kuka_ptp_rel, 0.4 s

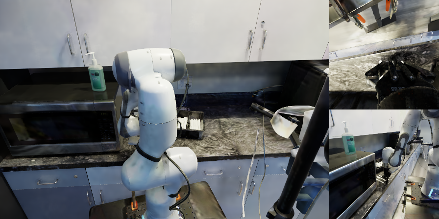R joints 3 6 -4 -156 -1 162 21, 403 -13 13, 1 -1 -100, 38 92 -1, 12. Camera -465 112 818, 83 -23 -50, -26 -96 0

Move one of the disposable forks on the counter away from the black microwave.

PTP_REL {A1 0.04, A2 -0.04, A3 -0.04, A4 -0.17, A5 -0.09, A6 0.33, A7 0.11}
GRIP(26.4)
